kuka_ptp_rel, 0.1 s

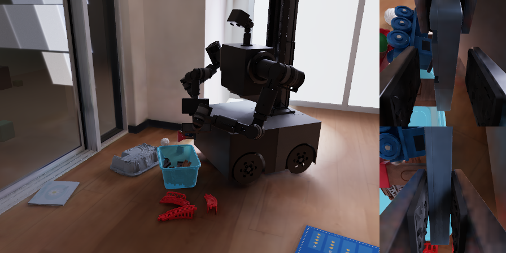R joints 152 -103 14 89 57 -100 20, 296 -32 286, 7 14 -99, -95 31 -2, 11. L joints -110 -87 138 -87 -70 68 67, 307 -3 261, -26 -83 -49, -95 30 -2, 27. Camera 944 1683 950, -32 -88 -34, -94 34 0

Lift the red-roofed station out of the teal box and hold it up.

R: GRIP(0.0)
L: PTP_REL {A1 0.05, A2 -0.12, A3 -0.06, A4 0.25, A5 -0.10, A6 -0.06, A7 0.17}
L: GRIP(28.1)
